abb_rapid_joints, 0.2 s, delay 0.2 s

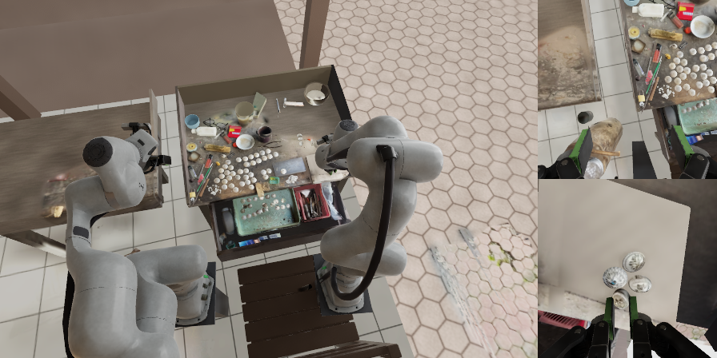R joints -16 14 10 -144 -7 157 -25, 460 -348 34, 0 0 -100, 43 -90 0, 19. L joints 5 -63 7 -161 2 125 9, 344 360 384, 46 0 -89, 0 -100 0, 88. Camera -196 -5 1238, 47 -3 -88, -7 -100 0
T_ROB_R: MoveAbsJ [-16.5,14.0,10.2,-144.1,-7.4,157.2,-24.7], vmax, fine, tool0;
T_ROB_R: g_MoveTo 19.0;
T_ROB_L: MoveAbsJ [4.6,-62.9,6.6,-161.0,2.0,124.6,8.8], vmax, fine, tool0;
T_ROB_L: g_MoveTo 87.6;

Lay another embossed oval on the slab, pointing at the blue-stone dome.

T_ROB_R: MoveAbsJ [-16.6,13.8,10.1,-144.2,-7.3,157.1,-24.4], vmax, fine, tool0;
T_ROB_R: g_MoveTo 35.5;
